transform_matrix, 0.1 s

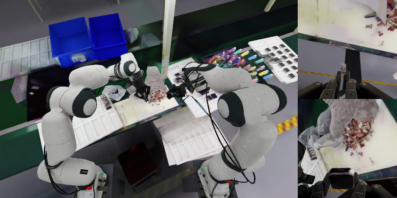R 516 -158 160, 5 72 -69, -17 -67 -72, 47. L 477 17 168, -51 -33 -79, 57 -82 -3, 13. Camera -104 3 1147, 52 0 -86, -4 -100 -2
right matrix: 0.984 -0.172 0.055 0.516 -0.158 -0.672 0.724 -0.158 -0.088 -0.720 -0.688 0.160; gripper: 0.047
left matrix: 0.643 0.569 -0.512 0.477 0.467 -0.822 -0.326 0.017 -0.607 -0.029 -0.794 0.168; gripper: 0.013

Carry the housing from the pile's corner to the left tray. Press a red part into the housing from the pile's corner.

right matrix: 0.998 0.056 0.026 0.509 0.016 -0.638 0.770 -0.121 0.059 -0.768 -0.637 0.161; gripper: 0.008
left matrix: 0.440 0.728 -0.526 0.468 0.619 -0.670 -0.409 0.044 -0.650 -0.146 -0.746 0.179; gripper: 0.000
